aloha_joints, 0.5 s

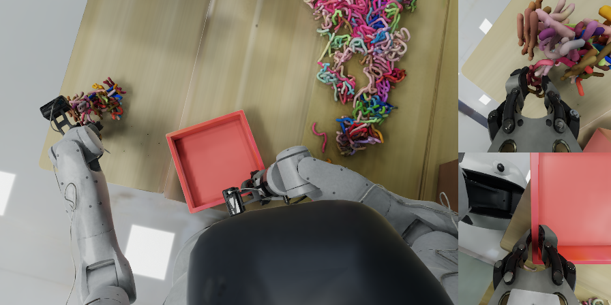R joints -60 -54 33 -116 -48 -41 75, 232 -30 71, -10 40 -91, 98 22 -1, 13. L joints 73 -77 -97 -87 78 19 -67, 473 420 52, 44 23 -87, 47 -88 1, 23. Camera 197 33 1025, 16 -2 -99, -12 -99 0
[1.272, -1.338, -1.700, -1.512, 1.363, 0.336, -1.167, 0.19, -1.055, -0.938, 0.575, -2.025, -0.839, -0.708, 1.311, 0.11]

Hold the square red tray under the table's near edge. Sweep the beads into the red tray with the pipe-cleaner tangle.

[1.195, -1.234, -1.585, -1.402, 1.212, -0.120, -1.103, 0.00, -0.839, -1.263, 0.276, -1.823, -0.774, -0.844, 1.362, 0.00]
